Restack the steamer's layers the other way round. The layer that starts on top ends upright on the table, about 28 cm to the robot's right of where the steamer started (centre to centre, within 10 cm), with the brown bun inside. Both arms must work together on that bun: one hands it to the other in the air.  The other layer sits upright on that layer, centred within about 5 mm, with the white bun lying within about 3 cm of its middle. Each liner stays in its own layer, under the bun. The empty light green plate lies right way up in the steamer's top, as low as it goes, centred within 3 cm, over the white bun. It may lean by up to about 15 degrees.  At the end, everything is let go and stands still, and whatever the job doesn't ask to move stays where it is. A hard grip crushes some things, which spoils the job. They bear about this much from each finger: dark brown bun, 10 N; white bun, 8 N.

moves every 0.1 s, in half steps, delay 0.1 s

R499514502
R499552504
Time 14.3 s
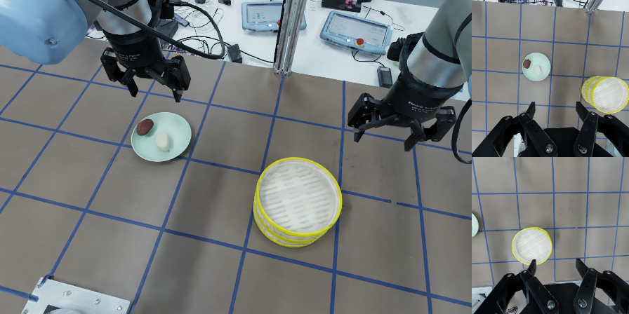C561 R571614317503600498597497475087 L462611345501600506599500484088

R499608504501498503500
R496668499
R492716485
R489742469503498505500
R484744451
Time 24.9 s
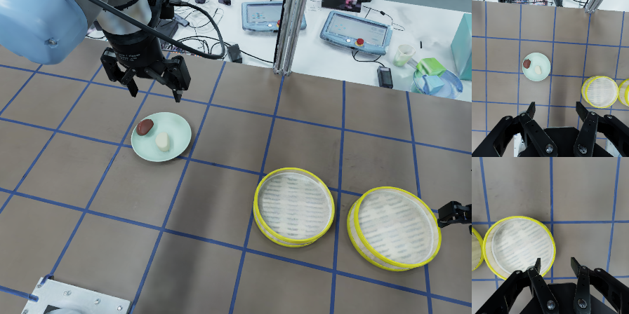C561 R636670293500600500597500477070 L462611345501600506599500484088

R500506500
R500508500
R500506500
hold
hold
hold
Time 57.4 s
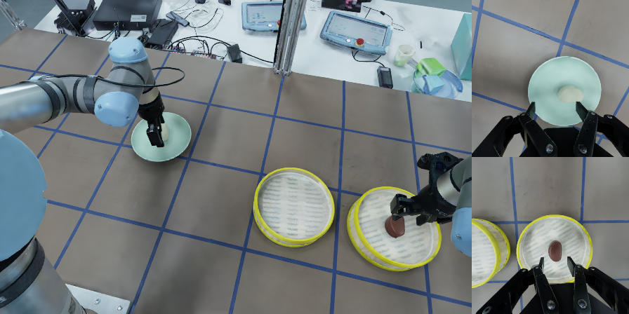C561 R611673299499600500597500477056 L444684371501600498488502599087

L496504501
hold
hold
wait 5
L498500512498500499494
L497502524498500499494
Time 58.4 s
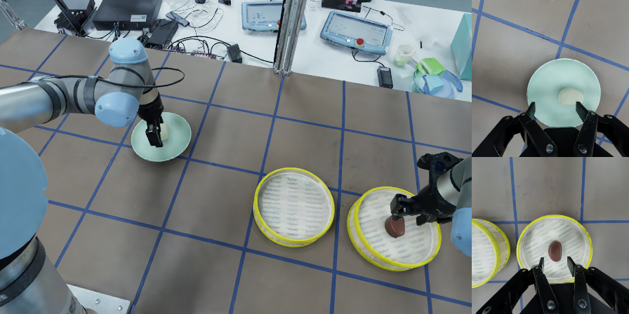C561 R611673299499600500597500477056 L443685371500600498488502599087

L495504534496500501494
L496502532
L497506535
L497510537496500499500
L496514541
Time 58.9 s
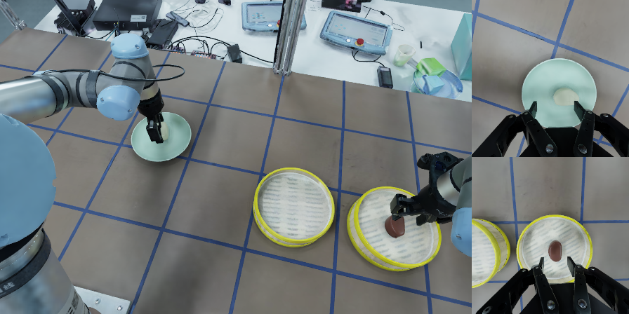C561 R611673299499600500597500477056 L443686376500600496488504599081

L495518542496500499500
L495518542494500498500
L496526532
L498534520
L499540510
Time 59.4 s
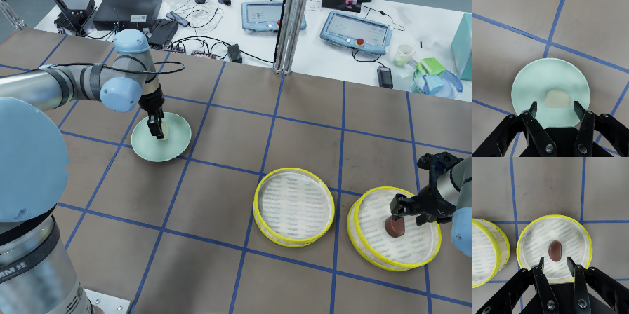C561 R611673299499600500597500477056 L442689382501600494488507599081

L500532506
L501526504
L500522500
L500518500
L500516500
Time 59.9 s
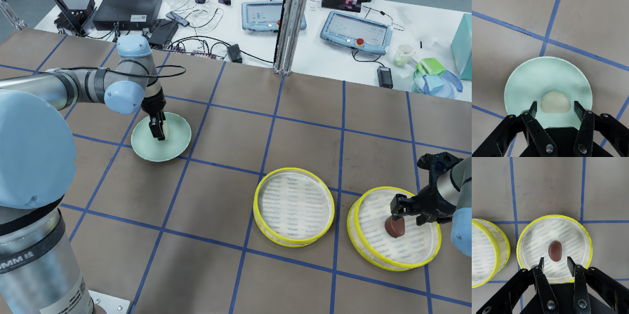C561 R611673299499600500597500477056 L442693382501600493488507599081

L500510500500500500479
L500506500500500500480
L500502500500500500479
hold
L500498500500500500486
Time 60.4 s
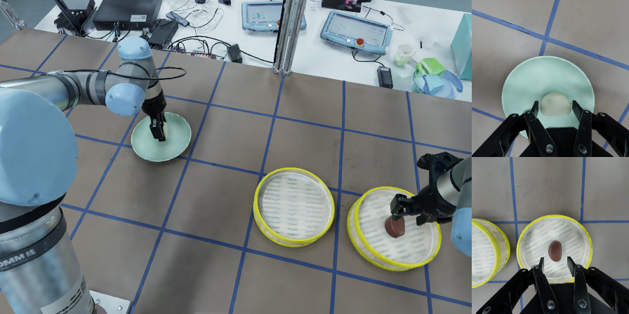C561 R611673299499600500597500477056 L442694382501600493488507599060

hold
L500496500
L500496500
L505476497
L508454496
L528428484
L549406471
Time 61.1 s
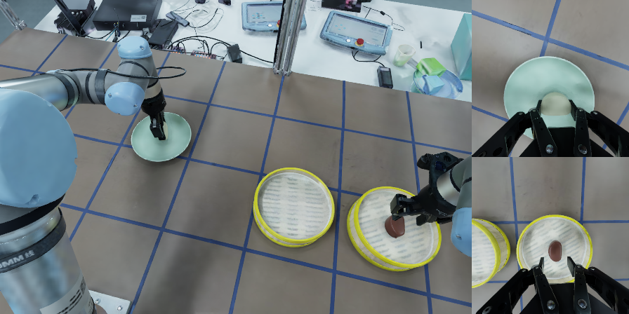C561 R611673299499600500597500477056 L442693382501600493488508599061

L570398457
L587394446
L584406447
L579416450
L558440464
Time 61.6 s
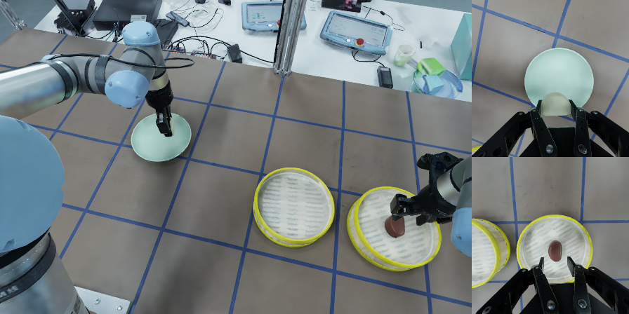C561 R611673299499600500597501477056 L453678375501600493488507599061

L539460477
L523476488
L512486495
L505492497
L502496501
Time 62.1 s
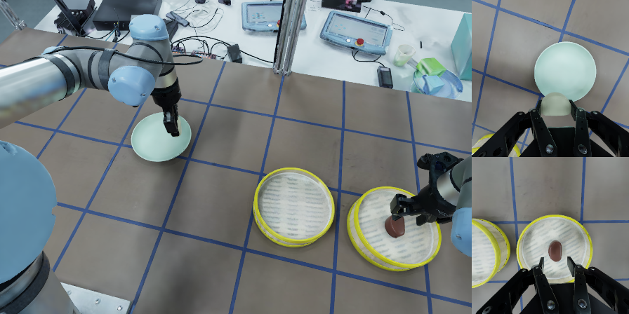C561 R611673299499600500597501477056 L458673372501600493488507599061

hold
L497502503
L495504503
L495504503
L495504503
L497504501
L498504499
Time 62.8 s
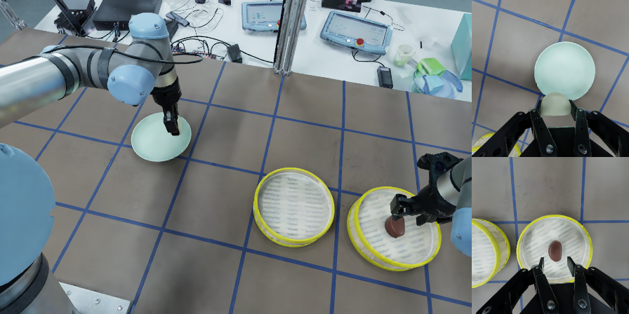C561 R611673299499600500597501477056 L458672372501600493488507599061

hold
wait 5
L523500495
L583502478
L669506449
L763510405
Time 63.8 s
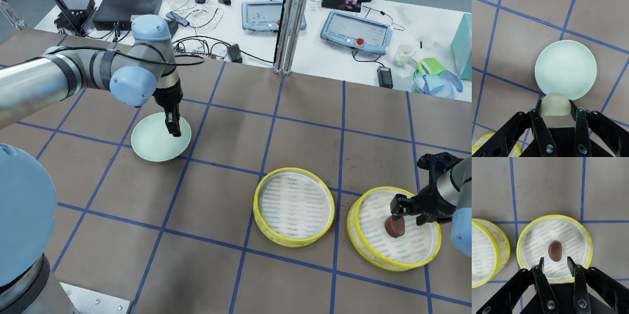C561 R611673299499600500597501477056 L462673370501600493488507599061

L731510414
L785514368
L715510392
L760512343
L697508374
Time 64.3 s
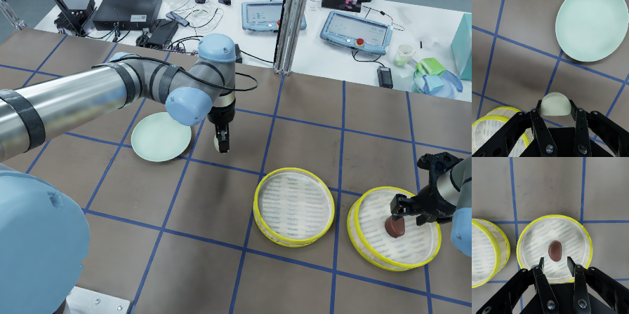C561 R611673299499600500597501477056 L500675355501600493488507599061

L733512326
L676508363
L696512325
L688512312
L647508347
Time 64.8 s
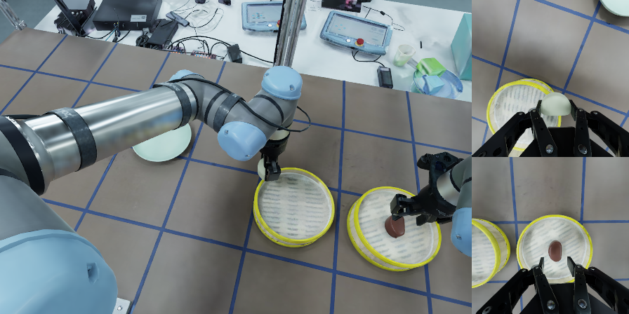C561 R611673299499600500597501477056 L530677331501600493488507599061

L619506370
L575504417
L545502449
L525500474
L512500487
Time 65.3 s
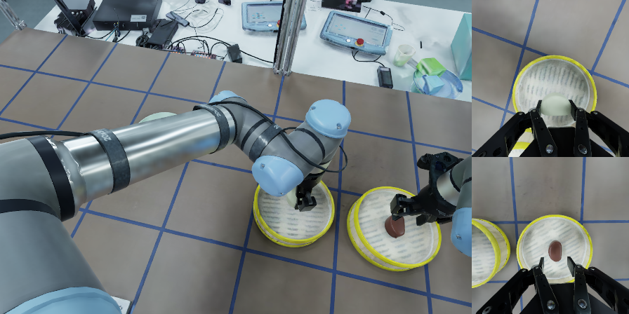C561 R611673299499600500597501477056 L544678316501600493488507599061

L506498494
L504498499
L502498501
hold
hold
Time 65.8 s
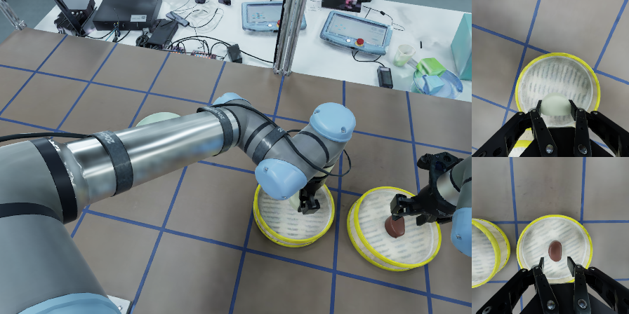C561 R611673299499600500597501477056 L545678315501600493488507599061

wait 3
L497512501
L497524501
L496536501
L496536501
L496540501
L496544501
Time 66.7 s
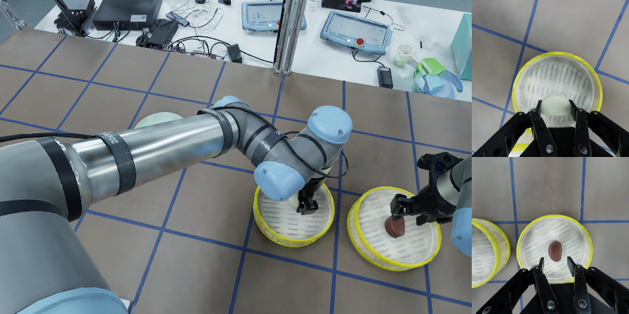C561 R611673299499600500597501477056 L545681315501600493488507599061

L496546499
L498540499
L498534499
L498528499
L498522499
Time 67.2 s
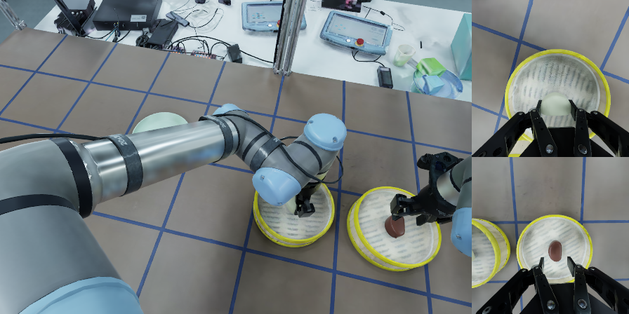C561 R611673299499600500597501477056 L545687315501600493488507599061

L499516497
L499512497500500500519
L499508497500500500519
L501504498500500500519
L501502498500500500519
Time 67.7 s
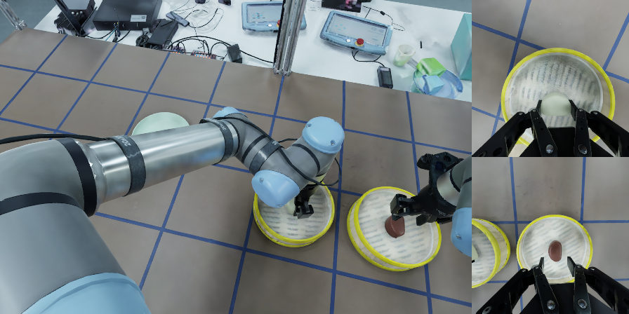C561 R611673299499600500597501477056 L544689315501600493488507599067

L501484498500500500512
L501468498
L500438500
L500410500
L500406500
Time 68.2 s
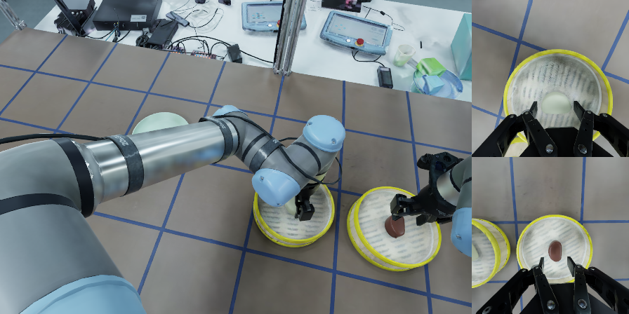C561 R611673299499600500597501477056 L544685315501600493488507599080

L500408500
L500430500
L502452501
L502470501
L502482501
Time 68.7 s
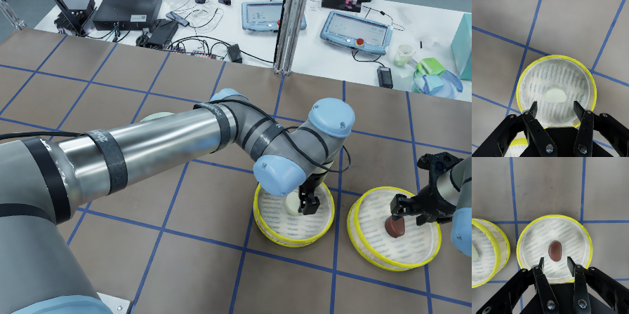C561 R611673299499600500597501477056 L544675315501600493488507599080

L502490501
L501492498
L501494498
L501496498
hold
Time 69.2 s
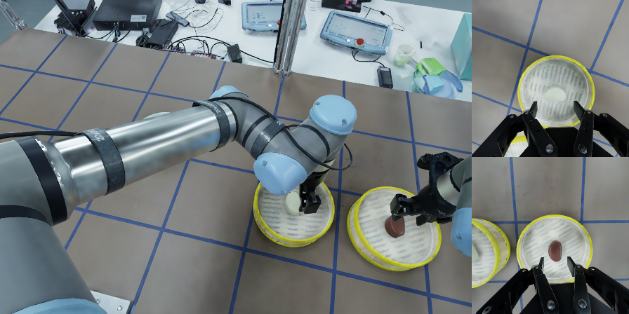C561 R611673299499600500597501477056 L544673315501600493488507599080

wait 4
L492504512497498501500
L473510546492494504500
L440520596484488505500
L397530654473480506500
L345538705460472506500
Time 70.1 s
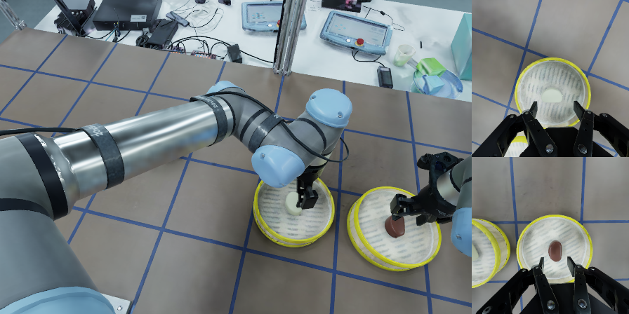C561 R611673299499600500597501477056 L540674322500599489485510598080

L365532673465476504500
L324534698458470501500
L364526646469478499500
L315528674460470494500
L262528695452462487500
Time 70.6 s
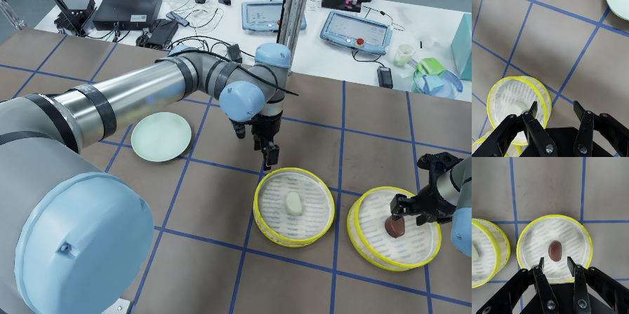C561 R611673299499600500597501477056 L518679349501596471472528592080

L296522660459468489500
L248522674455458482500
L310516624467468485500
L262514634463460478500
L318510598472470483500
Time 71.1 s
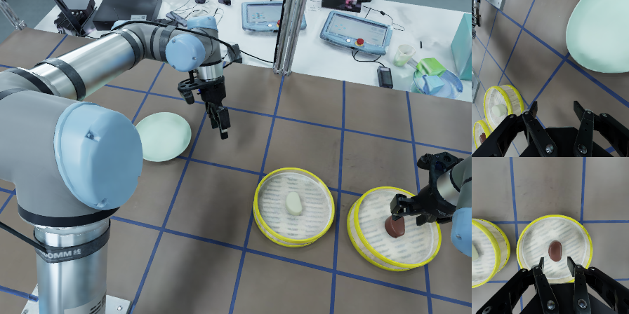C561 R611673299499600500597501477056 L485682374515587453459549577080

L269508607468462475500
L236504605468456469500
L281502582473462473500
L262500576474458469500
L268498563478458470500
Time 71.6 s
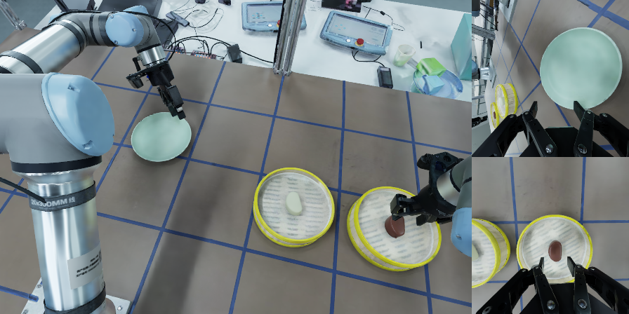C561 R611673299499600500597501477056 L451682389536575445453566559080

L282498552482460471500
L322498538484468476500
L377500524491478482500
L427500512495486490500
L460502506497492495500
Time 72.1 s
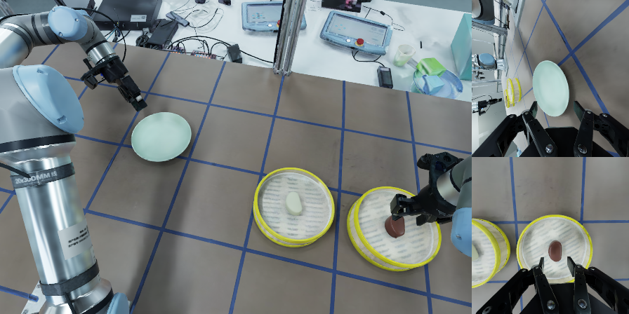C561 R611673299499600500597501477056 L425681395554565447453576545080

L480502502
L491504501
L496504501
L497504501
hold
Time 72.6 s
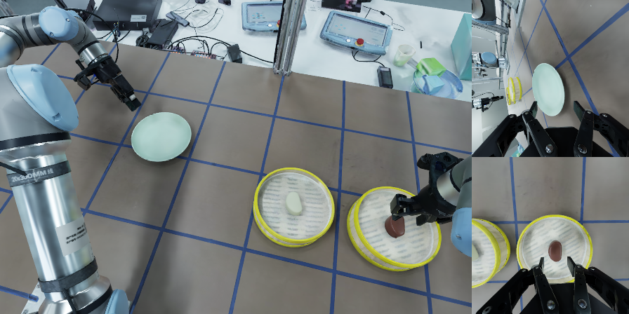C561 R611673299499600500597501477056 L422681395556565448453576544080

hold
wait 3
R478504510
R421512532
R342524555
R273534567
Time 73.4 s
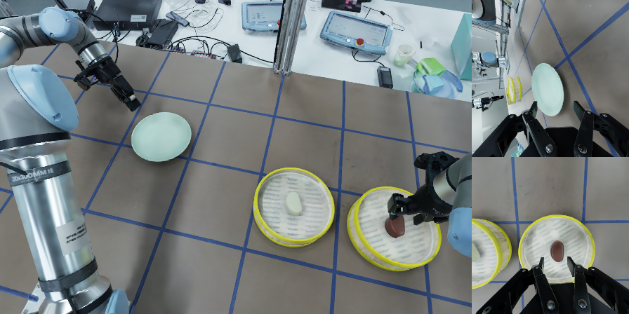C561 R605674301499600500597501477056 L422682396556564448453576544080

R302528555
R289530544
R323526528
R369518517
R415512509
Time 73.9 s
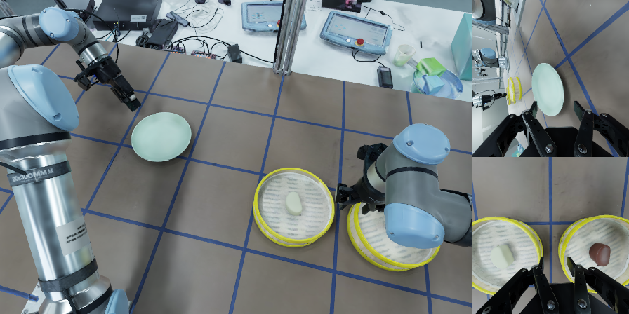C561 R575679309499600500597501477056 L422682396556564448453576544080

R453506504
R477504501
R489502501
R496500501
hold
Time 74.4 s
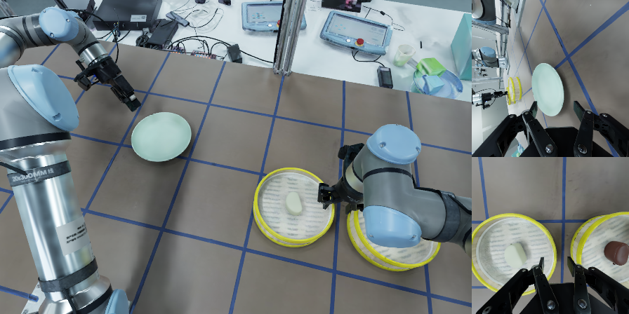C561 R570679309499600500597501477056 L422682396556564448453576544080

hold
hold
hold
R502512501500500500474
R503522499500500500474
R503534499500500500474
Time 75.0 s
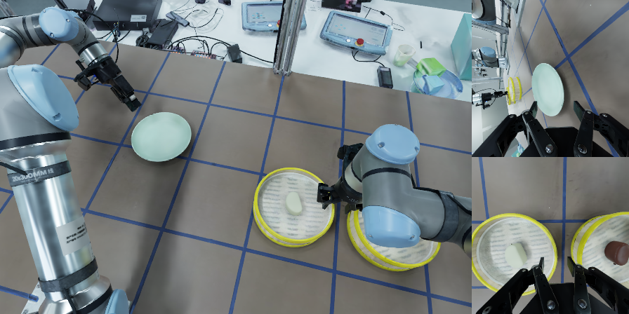C561 R569680309500600500597500477056 L422682396556564448453576544080

R503542497
R503538497500500500488
R503532497
R501526498
R501520498
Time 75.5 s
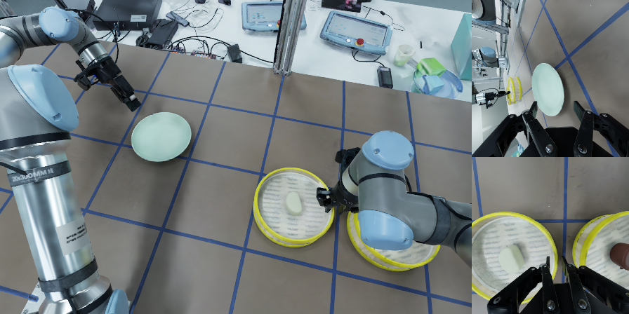C561 R570685309500600500597500478030 L422682396556564448453576544080

R501514498500500500470
R501508498500500500470
R501504498500500500470
hold
R501500498498500499484
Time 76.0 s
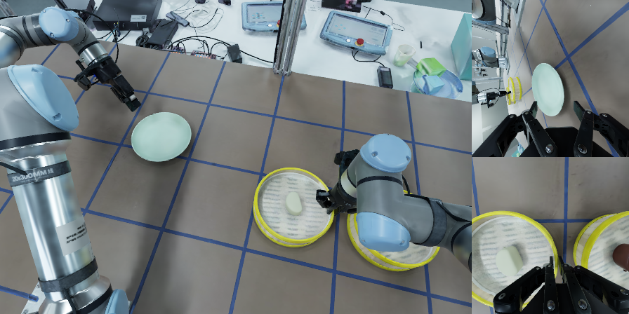C561 R570686309500600500597500478009 L422682396556564448453576544080

R501500498498500499491
R501498498498500499491
R501498498500500500491
R501472498
R501448498
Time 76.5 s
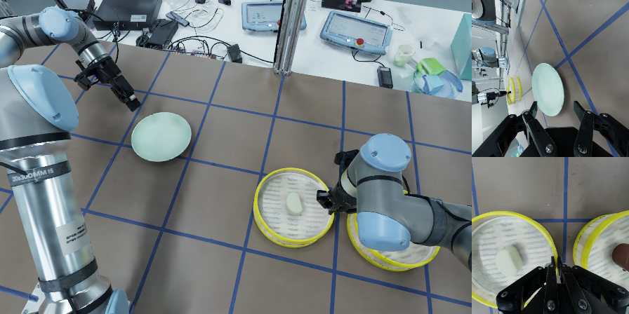C561 R570686309500600500597500478009 L422682396556564448453576544080

R512408495
R524376497
R535372494
R542378492
R534410492
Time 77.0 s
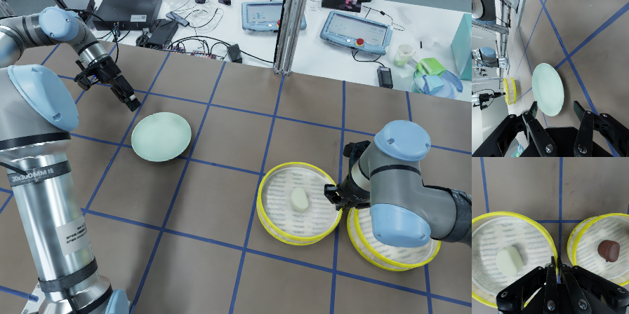C561 R572674308500600500597500478009 L422682396556564448453576544080

R523440495
R514466496
R507482498
R503490499
R502494501
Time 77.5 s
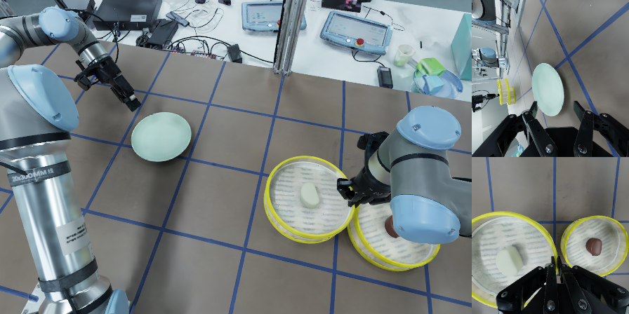C561 R576665307500600500597500478009 L422682396556564448453576544080

R499494502
hold
hold
hold
hold
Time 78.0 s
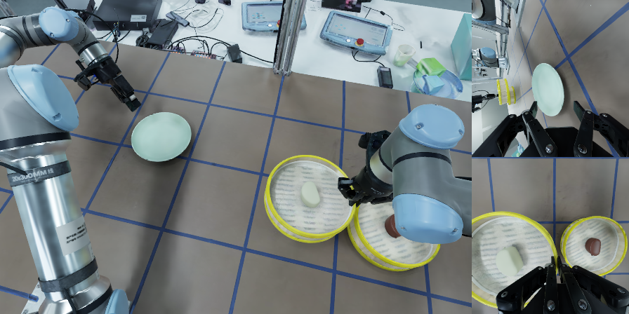C561 R576664308500600500597500477009 L422682396556564448453576544080

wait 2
R527502500
R595500497499500496491
R689498487500500494491
R778496462499500489491
R745496462499500489491
R772494435497500489491
R698496443497500491491
